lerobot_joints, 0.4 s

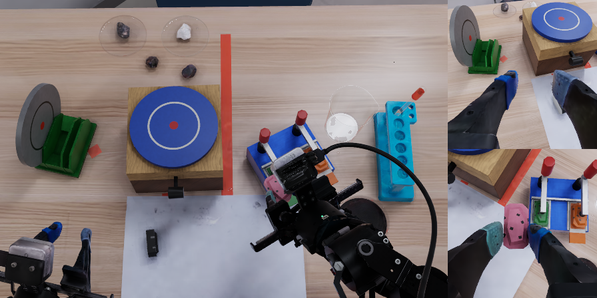R joints 7 48 -50 121 33 -25 -42, 255 -73 157, 60 34 -72, 50 -86 1, 24. L joints 57 -14 -22 120 -18 -23 -4, 194 208 194, 91 -22 -35, -23 -97 0, 32. Camera 29 10 901, 36 0 -93, -1 -100 0
{"right_j1.pos": 7.0, "right_j2.pos": 48.1, "right_j3.pos": -49.9, "right_j4.pos": 121.2, "right_j5.pos": 33.3, "right_j6.pos": -24.8, "right_j7.pos": -42.0, "right_grip.pos": 25, "left_j1.pos": 57.2, "left_j2.pos": -14.2, "left_j3.pos": -22.4, "left_j4.pos": 119.5, "left_j5.pos": -18.0, "left_j6.pos": -23.0, "left_j7.pos": -4.1, "left_grip.pos": 34}

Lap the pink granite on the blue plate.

{"right_j1.pos": -8.4, "right_j2.pos": 51.6, "right_j3.pos": -45.8, "right_j4.pos": 105.7, "right_j5.pos": 36.0, "right_j6.pos": -17.3, "right_j7.pos": -16.9, "right_grip.pos": 0, "left_j1.pos": 57.2, "left_j2.pos": -14.2, "left_j3.pos": -22.4, "left_j4.pos": 119.5, "left_j5.pos": -18.0, "left_j6.pos": -23.0, "left_j7.pos": -4.1, "left_grip.pos": 34}
